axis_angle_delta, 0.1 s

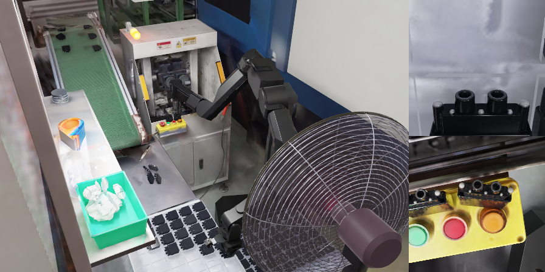R 421 -479 86, 2 -19 -98, -99 -12 0, 64. L 269 641 29, 4 0 -100, 32 -95 1, 47. Camera 468 1565 1235, -9 -82 -56, -99 11 0

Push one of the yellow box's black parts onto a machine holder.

right position: -0.5 -1.6 -3.6; rotation: 0.89 0.05 -0.46 13.6; gripper: 6.5
left gripper: 3.7
